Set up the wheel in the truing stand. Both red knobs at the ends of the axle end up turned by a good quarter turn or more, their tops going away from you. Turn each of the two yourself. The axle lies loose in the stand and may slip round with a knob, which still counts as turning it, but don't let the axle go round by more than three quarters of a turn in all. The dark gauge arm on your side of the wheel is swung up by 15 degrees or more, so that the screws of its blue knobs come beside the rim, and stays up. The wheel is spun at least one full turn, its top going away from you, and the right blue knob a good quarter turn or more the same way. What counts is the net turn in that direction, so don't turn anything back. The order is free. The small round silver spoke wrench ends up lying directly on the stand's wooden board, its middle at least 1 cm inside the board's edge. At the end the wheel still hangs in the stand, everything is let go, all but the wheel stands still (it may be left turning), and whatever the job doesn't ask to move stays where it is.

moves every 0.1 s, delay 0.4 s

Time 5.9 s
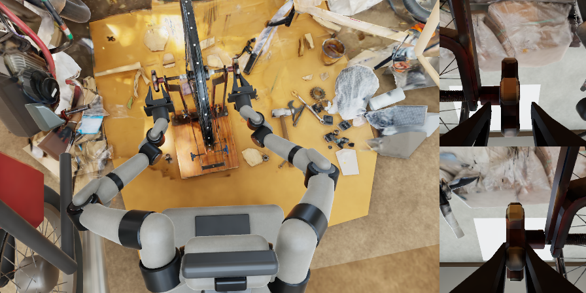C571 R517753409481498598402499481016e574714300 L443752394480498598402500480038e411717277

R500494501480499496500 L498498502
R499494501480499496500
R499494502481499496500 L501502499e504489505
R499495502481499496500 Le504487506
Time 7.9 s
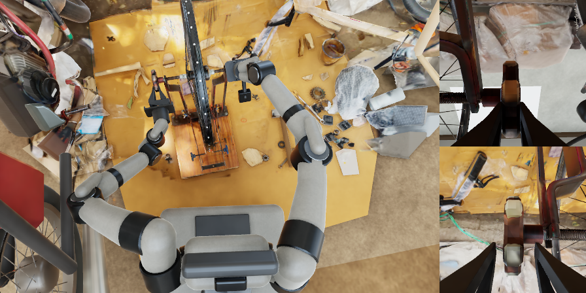C571 R514747411485575564402499478037e561688306 L443753393479503598402501479017e412708280

R508508497519503502500 L500493502480501496500
R507509497519503502500 L500494502480501496500
R507509497519503502500 L500495502481501496500
R506509498519503502500 L500496502481500496500
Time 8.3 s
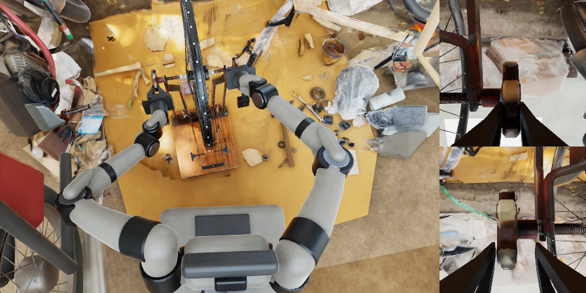C571 R514748409480553583403498477038e573693302 L443751393481533592402500480017e411698278

R505510498519503503500 L499496502480500496500
R505510498519503503500 L499497502480500496500
R506512499518503503500 L500497502480500497500
R500510498510502502472 L500499502489500498522
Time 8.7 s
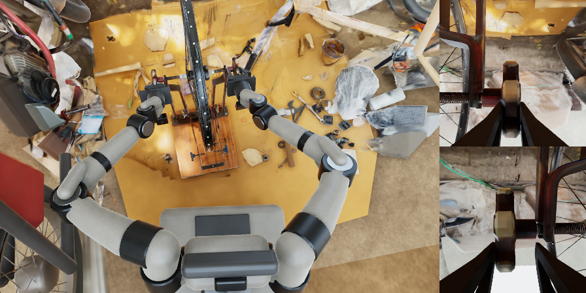C571 R515748409477525594403499477038e577701300 L443750394484560579402500480017e413691280

R501507499502502501472 L500500501497500499522
R503500501500503501485 L500505497499501500515
R502497501500502501494 L499508496
R502497501501502501494 L498508496
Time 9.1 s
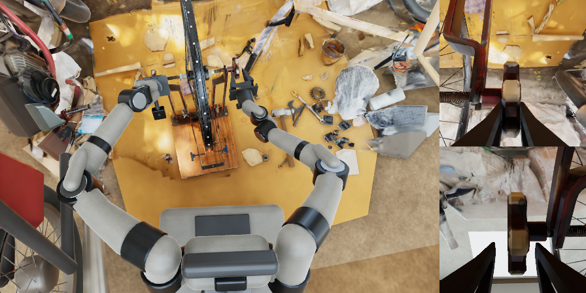C571 R517752408478502597403501478025e576710300 L443747396488577563402501480023e417688285

R502497501501502500494 L498508496
R502498501500502500504 L499506498
R502497501492502499500 L499506497507500502500
R501495501484501497500 L499506496516500503500
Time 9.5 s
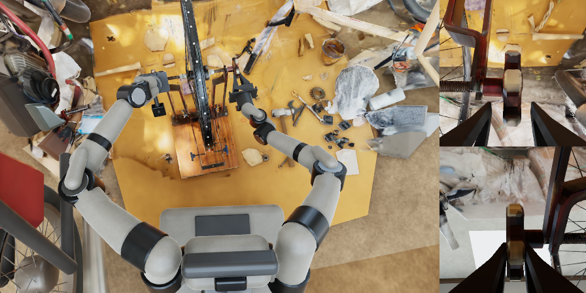C571 R517753408478502598402501478016e576711300 L443746396488576563402501480038e418687286

R500493502480500496500 L499508494519500503500
R501494502480499496500 L494507495519499503500
R500494502480499496500 L495504496519499503500
R498493501481498497500 L497505496519499503500e490520491
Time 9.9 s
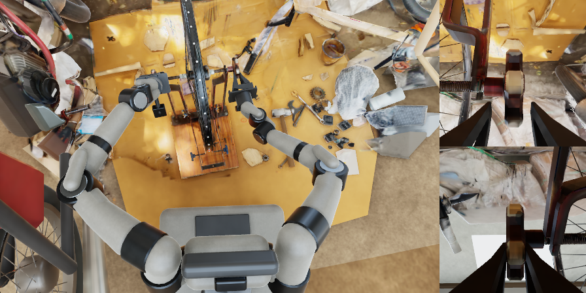C571 R517752408481514597402499480016e576707300 L445747396487568572402501481038e416689284

R498494502481498497500 L498506497519499504500e492524494
R497494502480498497500 L497511496518499503500
R497494502480498497500 L497507497519499503500
R497495503481498497500 L498508497519499503500
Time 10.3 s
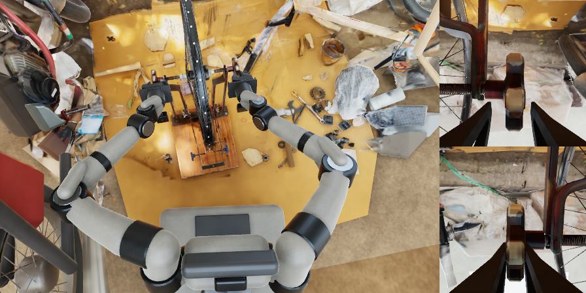C571 R517751408484543589402500482016e576697301 L444748395483544588402501481038e411694279

R497495503481498498500 L498510498519499503500
R497495503481499498500 L501510498519500503500
R495497502489499499500 L502508499510500502500
R494498502 L502507499
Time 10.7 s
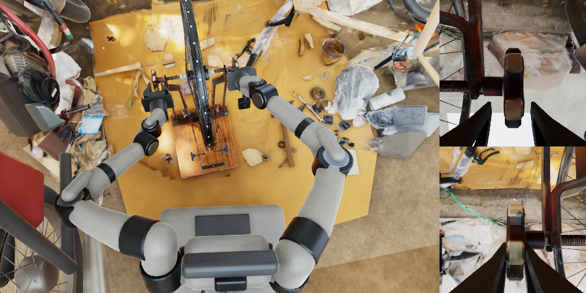C571 R517750409486568572402500481016e568690304 L443748394481515597402501481038e410704278

R496498502 L500498501
R500498502 L500497502
R500498502 L500497502
R500498502 L500497502
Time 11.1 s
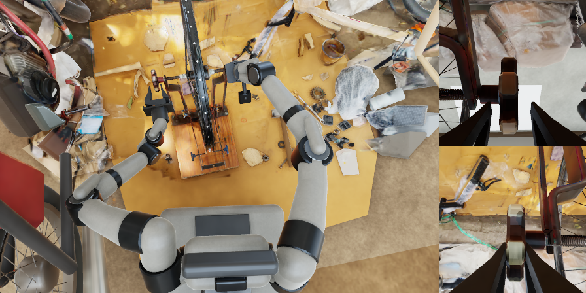C571 R517749409489580559402501481016e558688307 L443752393481499598402500481038e412712279

R500498502 L500498501
R500498502
R499498502
R500498502
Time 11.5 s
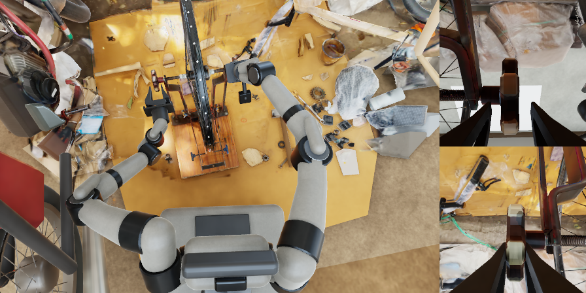C571 R517749409489580559402501481016e558688307 L443752393481499598402500481038e412712279

R500498502501499501522 L500500500500500499473
R500498502501499501522 L500500500500500500473
R498499500500499502515 L500500500500500500485
L500500500500500500495
L500500500500500500495
